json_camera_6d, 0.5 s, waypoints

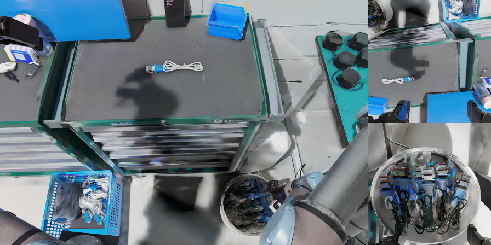R 365 353 1119, -31 48 82, 21 88 -44, 87. L -299 -142 453, 10 -5 99, -99 -9 9, 88. Camera 751, -4 -44 -90
{"right": {"position": [0.365, 0.353, 1.119], "rotation": [0.927, -0.033, 0.374, 0.207, 0.876, -0.436], "gripper": 0.087}, "left": {"position": [-0.299, -0.142, 0.453], "rotation": [-0.086, 0.995, 0.057, -0.991, -0.091, 0.094], "gripper": 0.088}}

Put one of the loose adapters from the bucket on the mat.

{"right": {"position": [0.355, 0.433, 1.149], "rotation": [0.880, 0.273, 0.390, -0.087, 0.898, -0.432], "gripper": 0.087}, "left": {"position": [-0.299, -0.142, 0.453], "rotation": [-0.086, 0.995, 0.057, -0.991, -0.091, 0.094], "gripper": 0.088}}
